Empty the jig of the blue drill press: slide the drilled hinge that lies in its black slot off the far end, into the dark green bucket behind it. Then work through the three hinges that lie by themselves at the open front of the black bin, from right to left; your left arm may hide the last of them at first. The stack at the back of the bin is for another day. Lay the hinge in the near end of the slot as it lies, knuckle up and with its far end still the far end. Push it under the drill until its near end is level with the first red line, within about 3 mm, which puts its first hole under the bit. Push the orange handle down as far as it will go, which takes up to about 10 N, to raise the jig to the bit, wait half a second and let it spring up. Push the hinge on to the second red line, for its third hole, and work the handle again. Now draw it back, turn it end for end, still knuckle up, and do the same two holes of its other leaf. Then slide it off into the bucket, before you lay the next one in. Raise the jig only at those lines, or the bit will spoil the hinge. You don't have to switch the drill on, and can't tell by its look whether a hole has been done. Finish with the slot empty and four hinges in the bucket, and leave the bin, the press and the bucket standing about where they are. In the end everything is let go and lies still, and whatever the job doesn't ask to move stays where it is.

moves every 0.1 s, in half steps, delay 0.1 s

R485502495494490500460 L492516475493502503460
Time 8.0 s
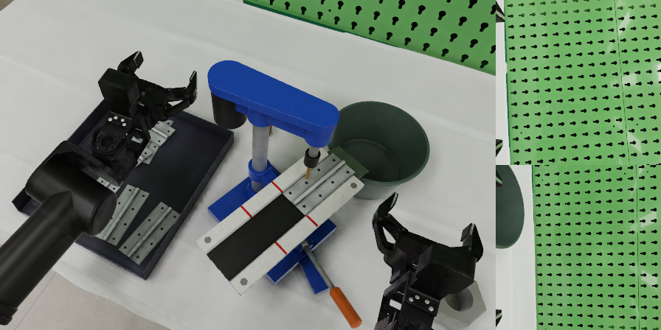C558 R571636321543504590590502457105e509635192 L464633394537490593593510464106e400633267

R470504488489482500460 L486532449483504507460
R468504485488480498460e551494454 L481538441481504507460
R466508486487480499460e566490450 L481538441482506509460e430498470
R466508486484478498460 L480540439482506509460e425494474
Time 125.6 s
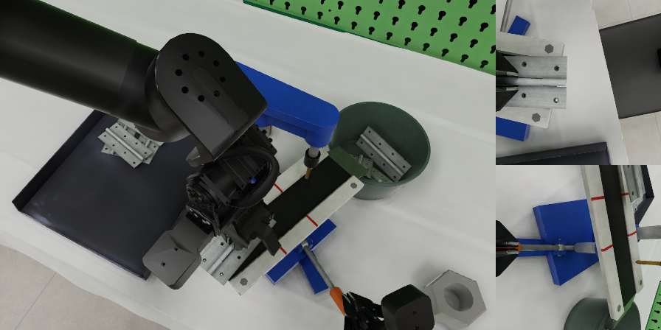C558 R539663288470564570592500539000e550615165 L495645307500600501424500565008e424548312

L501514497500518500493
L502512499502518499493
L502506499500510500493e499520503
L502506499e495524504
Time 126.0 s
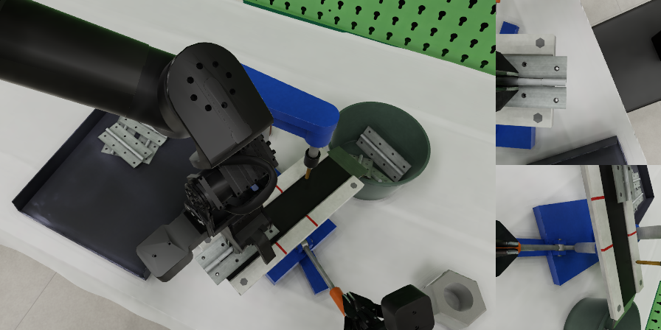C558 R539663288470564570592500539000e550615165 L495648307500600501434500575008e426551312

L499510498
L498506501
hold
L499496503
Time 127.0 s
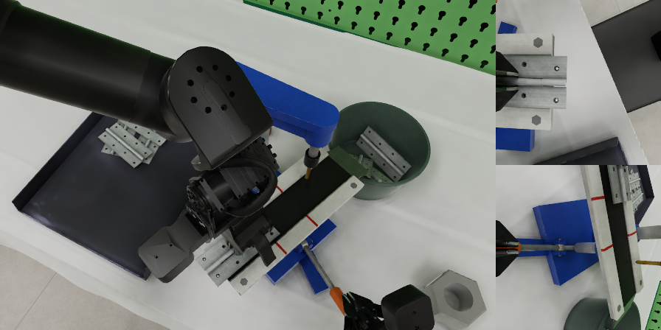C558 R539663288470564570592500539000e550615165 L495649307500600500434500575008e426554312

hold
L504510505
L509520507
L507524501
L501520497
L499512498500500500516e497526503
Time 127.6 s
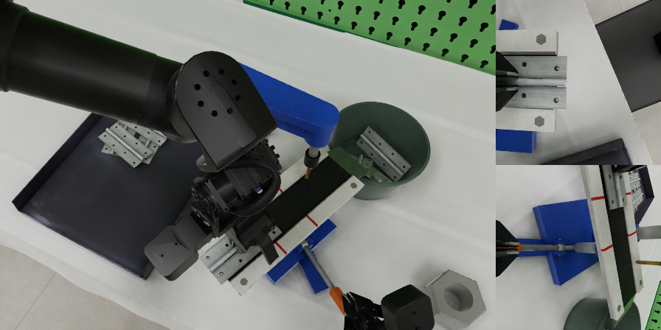C558 R539663288470564570592500539000e550615165 L496652308501600501434500575008e427556312

L501508497500500500516e494526502
L498494494506500489513
L495478493518500480500
L486478486520500475500
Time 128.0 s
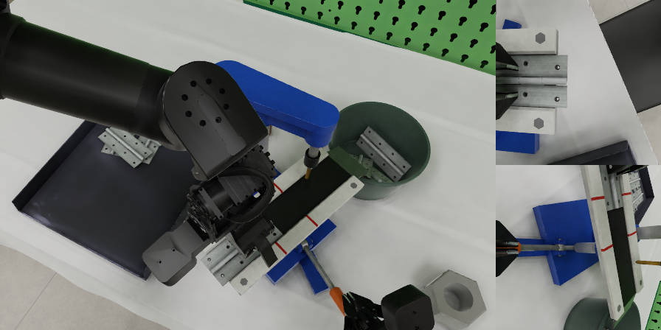C558 R539663288470564570592500539000e550615165 L496652308506600506434499575022e422559314

L482486481520502475500
L476496477521502477500
L476500477520500475500
L472506473516500476500
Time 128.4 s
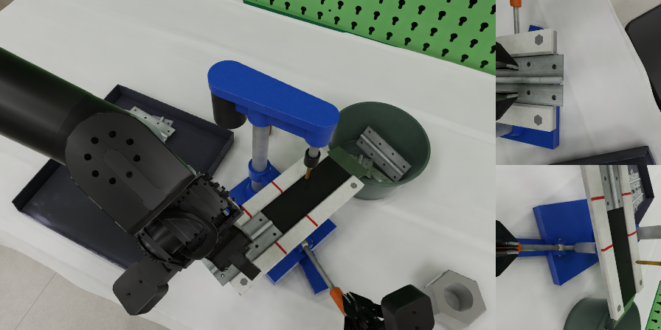C558 R539663288470564570592500539000e550615165 L494648306525594523434499575022e408558316

L472508473517500478500
L474506472519500477500
L471508471517500478500e446550494
L473516474512500482500e456552492
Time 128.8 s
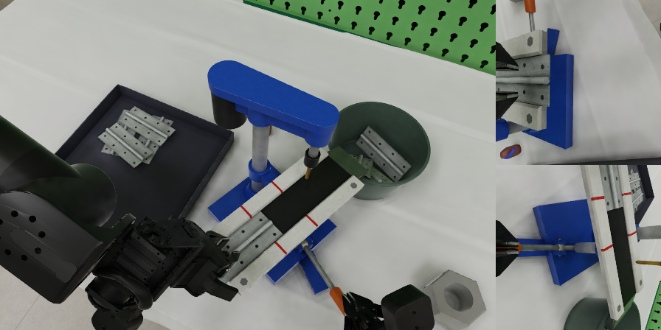C558 R539663288470564570592500539000e550615165 L491647303542582538434499575022e397564316

L478526477509500486500
L485526484504500494500
L488524487
L497512497498500501491
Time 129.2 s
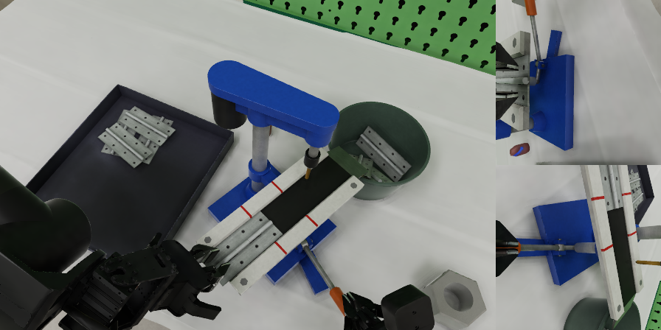C558 R539663288470564570592500539000e550615165 L487650300549576543434499575022e392572315

L499510498498500501491
L499508498498500501480
L499506496500500500484
L499502498500500500493
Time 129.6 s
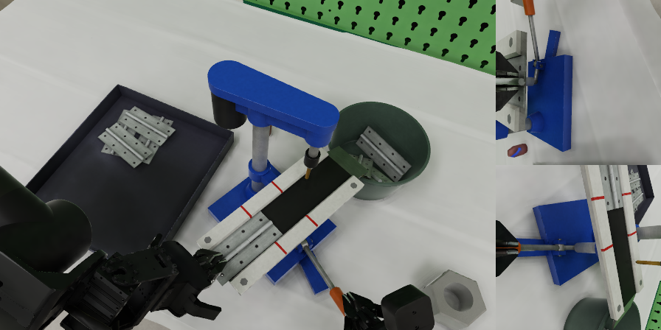C558 R539663288470564570592500539000e550615165 L487651300549576543434500575007e392572315

L500500500498500501493
L516498513498500501493
L530498527
L546498540
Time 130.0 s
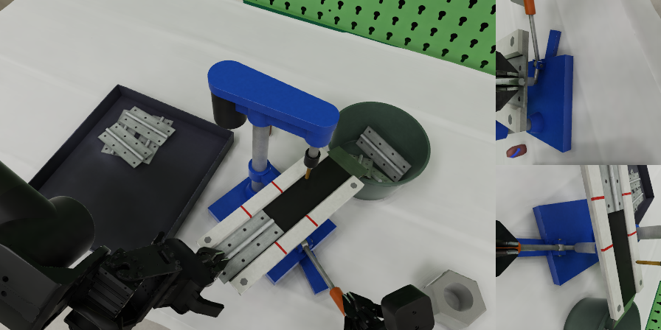C558 R539663288470564570592500539000e550615165 L489651302549577542434501575007e393572315

L555498547
L549498543
L542498535
L536498531
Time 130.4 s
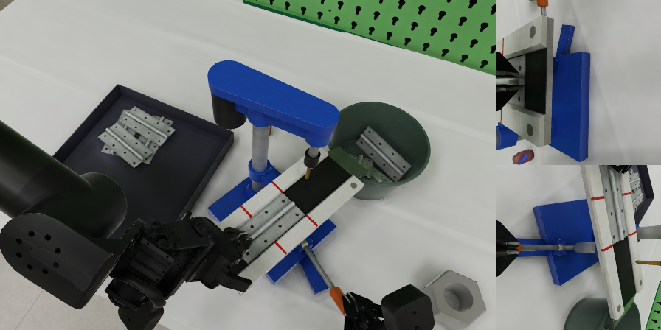C558 R539663288470564570592500539000e550615165 L498651310549577542434500575007e399570316

L533498528
L527498524
L523498519
L519498514
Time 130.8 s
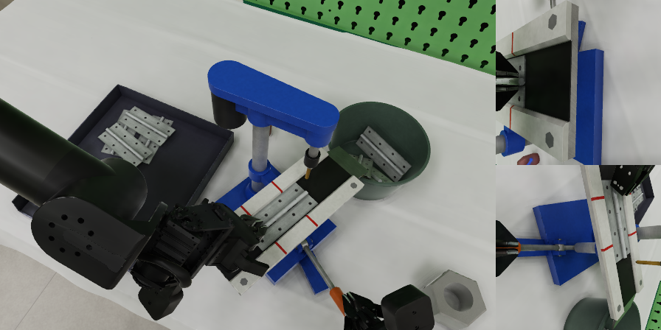C558 R539663288470564570592500539000e550615165 L504651315549577542434500575007e404569316

L515500511
L513502510
L513502510
L513502510
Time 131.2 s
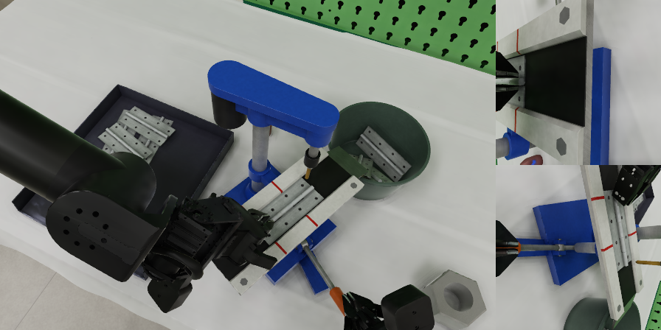C558 R539663288470564570592500539000e550615165 L507651317549576542434500575007e406569316

L512504508e508510499
L506504504e504510499
L503504501
hold
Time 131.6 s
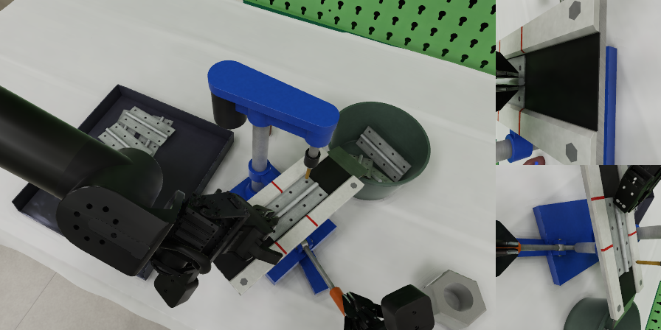C558 R539663288470564570592500539000e550615165 L508651318549576542434500575007e407570316

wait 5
L499502496
L496502495
L496502495
L497502497
hold
hold
hold
R500506500 L497502499501500502514
R500512500 L497502499501500502511
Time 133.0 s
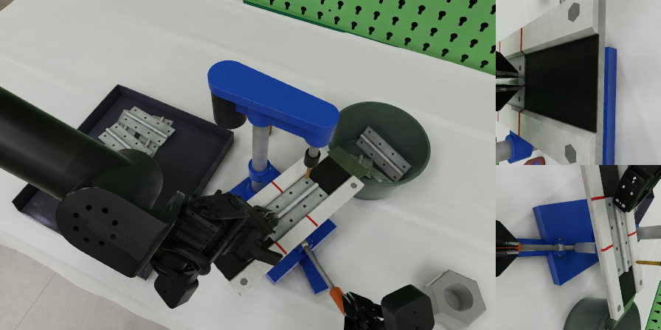C558 R539663288470564571592500539000e550615165 L508651318549576543434500575008e407570316

R501532493 L500484500500500500508
R504548488 L503466501
R504560483 L507470506
R506570476 L510482509
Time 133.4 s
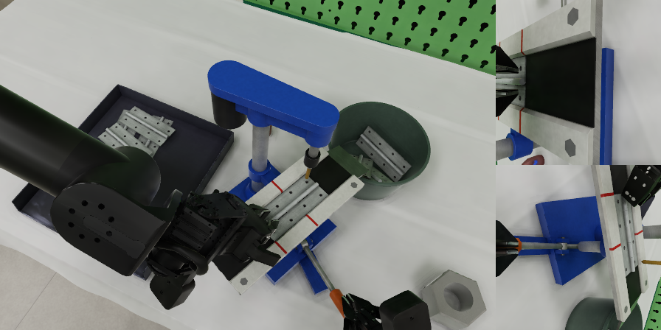C558 R539668288470563572592499540000e548616165 L507649317548577542434500575017e406569316

R503558481 L507492506
R500548485 L506492504
R500532489 L505492502
R499526487494500500500 L505492502
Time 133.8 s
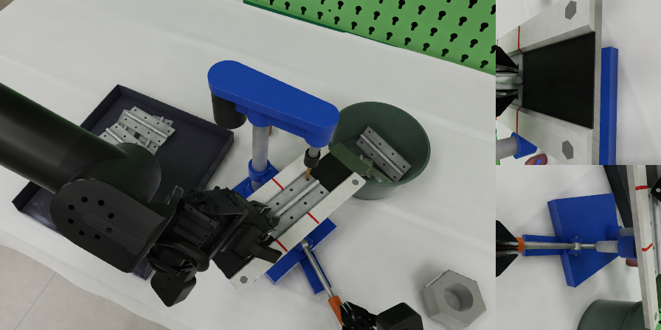C558 R540675287469562572592499540000e547617165 L508649318548577542434500575017e406568316

R500526485493500499500 L504494500
R500526485493502499500 L503496501
R500526485491502499500
R500526485491502499500
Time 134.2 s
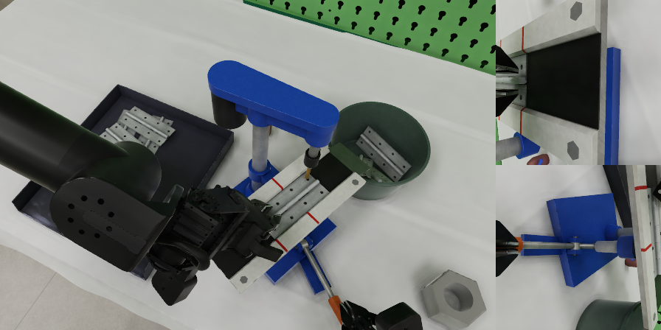C558 R540675288469561573592499540000e547617165 L508648318549576543434500575017e406568316

R499506487494500500500
R498484490494500500500
R496466495
R497456503
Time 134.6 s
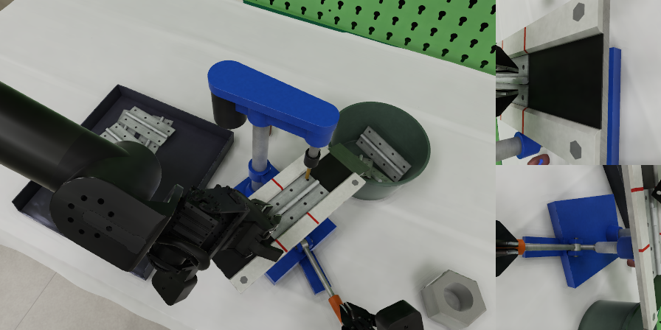C558 R539673287469563571592500540000e547616165 L508648318549576543434500575017e406568316

R499456507 L500514500
R499454509 L500528500
R502472506 L497530497
R503490503 L497520497
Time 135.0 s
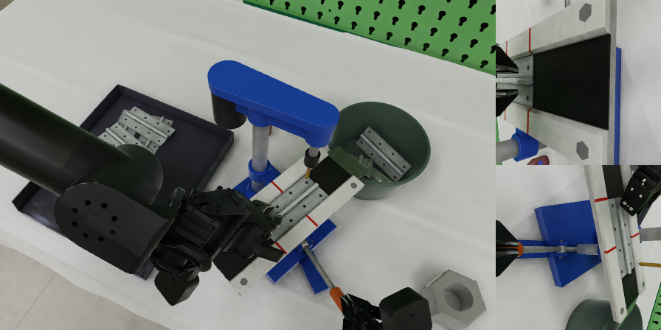C558 R538664288469564570592500540000e549615165 L509650319549576543434500575017e407569316

R503498503 L499510498500500500483
R503498503 L497506499500500500483
R503498501 L497502499499500503492
L500498500499500503493
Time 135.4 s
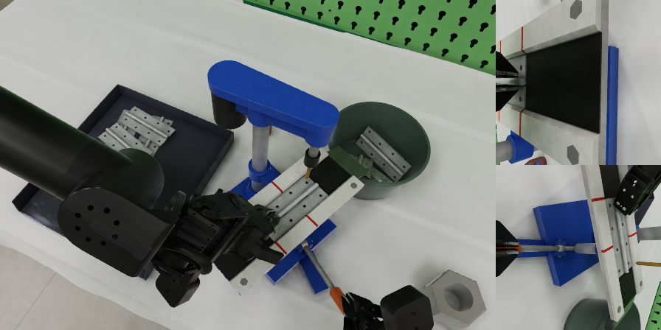C558 R539664288469564570592500540000e550615165 L509651319549576543434500575008e408570316

L514498514500500500493
L530498527500500500493
L538498535
L534498532
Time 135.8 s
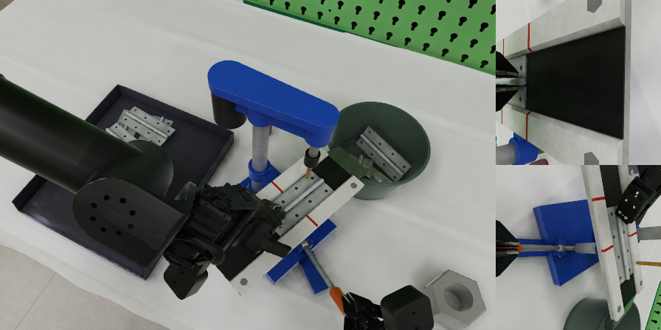C558 R539664288469564570592500540000e550615165 L512651322549577542435500576008e410569316

L528498527
L523498521
L520498518
L516498513
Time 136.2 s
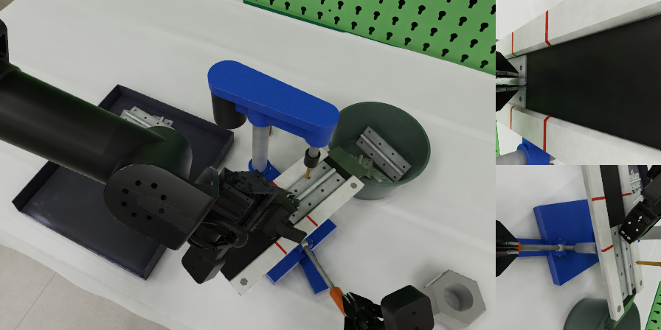C558 R539664288469564570592500540000e550615165 L518651327549577542435500576008e415569315

L511500511
L510500509
L511502511
L513502510
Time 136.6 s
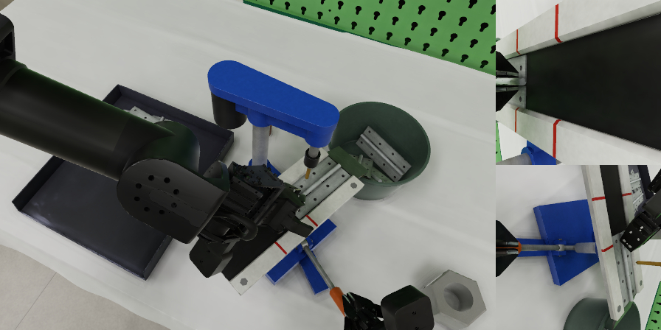C558 R539664288470564570592500540000e550615165 L520651329549576542435500576008e418569315

L510504509
L506504504e502512499
hold
L497504499
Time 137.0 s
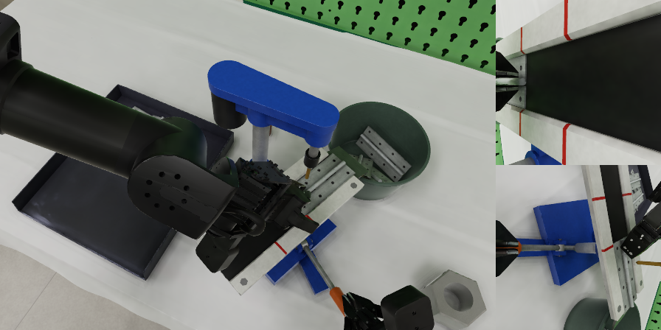C558 R539664288469564570592500540000e550615165 L522651330549576543435500576008e419569314

L497504499
L497504499
L497502499
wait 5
R500506500 L498502501500500500514
R500512500 L498502501500500500511
R502534495 L498484501500500500508
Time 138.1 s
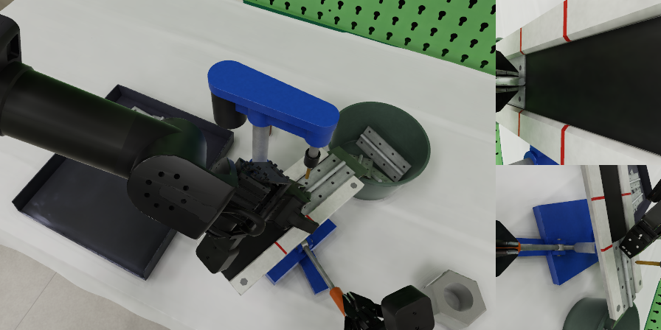C558 R539664288470564571592500540000e549615165 L522652330549576542434500576012e419570314

R502550488 L499468503
R501560482 L503470503
R502570478 L503482503
R499560481 L501492502
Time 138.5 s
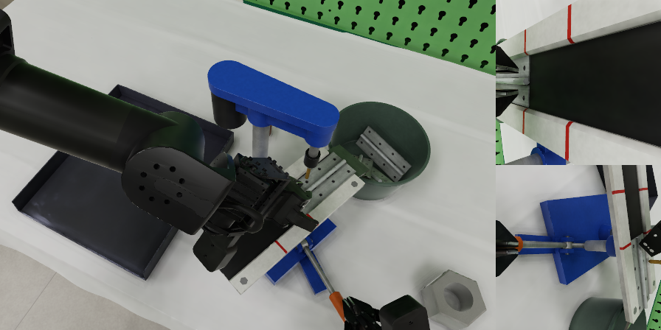C558 R540671288470562572592499540000e548616165 L521649329548577542435500576017e418568315

R499550486 L502492506
R497532488 L504492505
R497528486494500500500 L504494505
R497528486492502501500 L503496503
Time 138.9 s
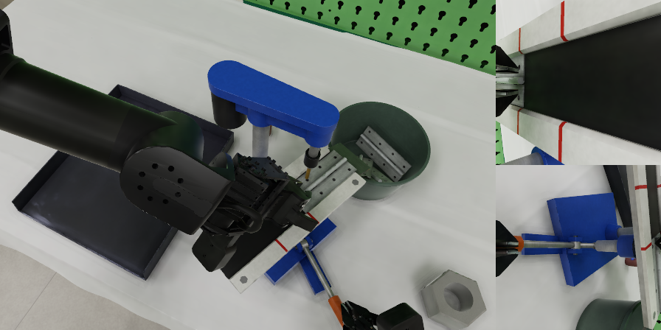C558 R540675287469561573592498540000e547617165 L521648330548577542435500576017e418568315

R497526486492502501500 L503496501
R499526486492500501500 L502496499
R498526484491500499500
R497510486491500499500 L478488483
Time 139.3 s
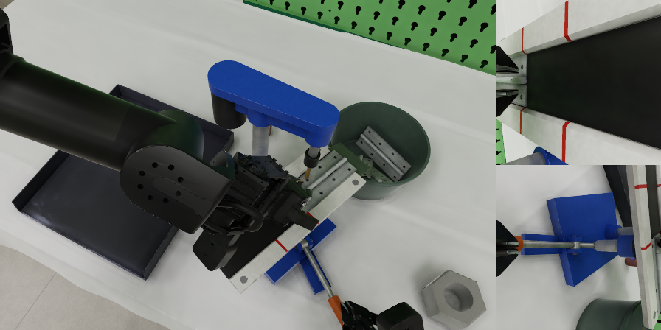C558 R540675288469561573592499540000e547617165 L522648330549576542434500575017e417568315

R496494489494500500500 L454478467
R495482493 L447474463
R497466499 L445474464
R496458501 L441474465
